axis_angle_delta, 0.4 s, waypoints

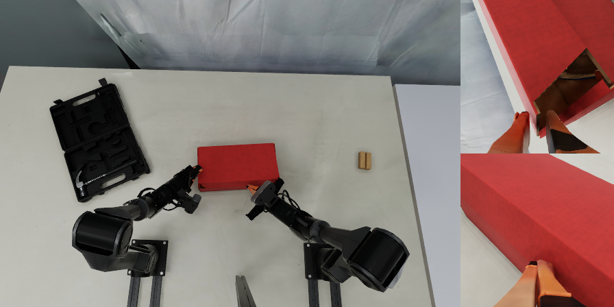R 222 -45 83, 55 62 -57, 75 -66 0, 0. L 276 136 99, 66 -57 -49, -31 39 -87, 14. Camera 60 22 971, 31 0 -95, 2 -100 0

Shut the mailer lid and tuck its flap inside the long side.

right position: 1.0 0.4 0.8; rotation: 0.79 -0.61 0.05 1.2
left position: -0.6 0.3 -0.8; rotation: 0.57 0.82 0.03 2.9
